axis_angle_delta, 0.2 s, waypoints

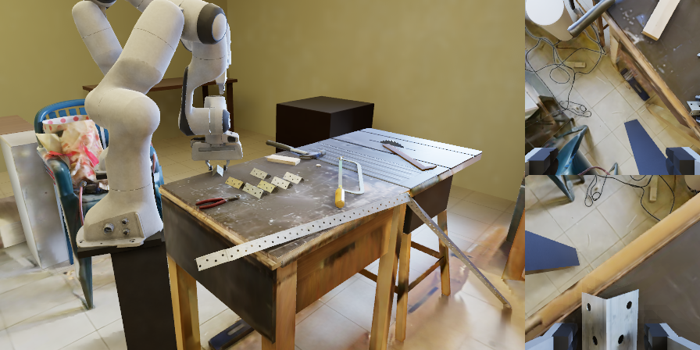R 318 126 19, -1 -1 -100, 97 -24 0, 46. L 404 369 290, 0 0 -100, -28 -96 0, 77. Camera 42 -1251 521, 30 88 -36, 95 -32 0

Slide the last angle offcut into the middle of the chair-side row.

right position: 0.0 0.0 0.0; gripper: 2.9
left position: 0.0 0.0 0.0; gripper: 7.8
